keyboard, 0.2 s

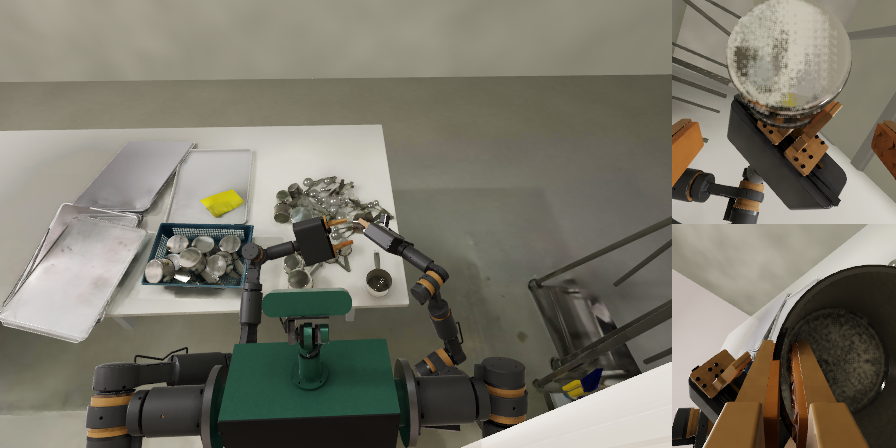R 98 970 686, -67 18 72, 54 78 31, 3. L 47 1006 674, 96 -20 20, -27 -87 41, 72. Camera 1265, 1 82 57, 100 -2 0

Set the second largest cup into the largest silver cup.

R> a1 r1 s1 x3 L> d18 f15 s11 i2 e2 j6
